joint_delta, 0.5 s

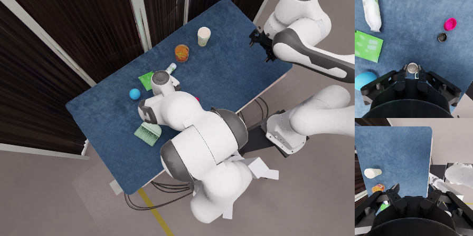R joints 0 -40 0 -153 0 113 44, 336 -251 316, 1 0 -100, -100 -2 -1, 85. L joints 5 16 -13 -142 9 157 15, 470 177 53, 0 1 -100, -97 -24 0, 29. Camera 157 336 1144, 18 -15 -97, -60 -80 1

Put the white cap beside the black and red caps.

L449448467429485519425471
